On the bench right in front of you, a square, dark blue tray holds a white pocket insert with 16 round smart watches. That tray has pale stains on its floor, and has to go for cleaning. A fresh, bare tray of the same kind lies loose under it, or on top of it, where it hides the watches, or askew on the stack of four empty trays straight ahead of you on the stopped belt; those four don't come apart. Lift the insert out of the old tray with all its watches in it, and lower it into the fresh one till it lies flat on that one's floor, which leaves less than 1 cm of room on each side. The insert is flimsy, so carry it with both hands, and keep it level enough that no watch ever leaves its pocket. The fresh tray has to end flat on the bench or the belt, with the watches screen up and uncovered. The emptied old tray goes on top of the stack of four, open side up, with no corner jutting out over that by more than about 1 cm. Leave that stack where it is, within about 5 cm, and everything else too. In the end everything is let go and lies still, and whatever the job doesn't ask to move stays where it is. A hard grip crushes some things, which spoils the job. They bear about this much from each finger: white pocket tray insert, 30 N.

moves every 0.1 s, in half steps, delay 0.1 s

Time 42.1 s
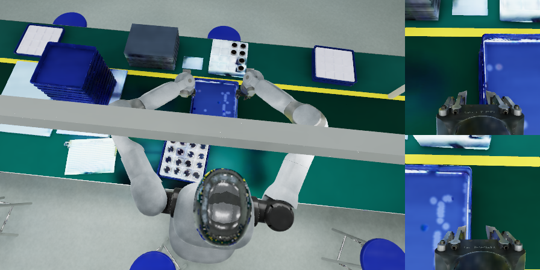C570 R570791412500598522600502492039e608680323 L485792420502594534600500492040e420696335

R550488493 L464484504
R536492496 L472488504
R518498497 L486494501
R510500497 L494496500e502486500
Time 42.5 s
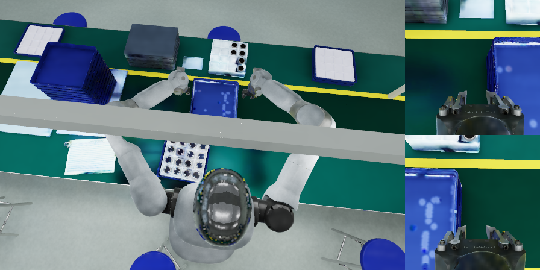C570 R576789411501597523600501491039e609674321 L479790421503594534600500492040e417695332

R504500498 Le504488502
hold
hold
hold
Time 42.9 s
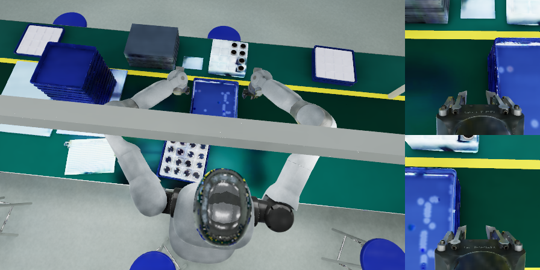C570 R577789410501597523600501491039e609674321 L479790421502594534600500492040e417694332

hold
hold
hold
hold
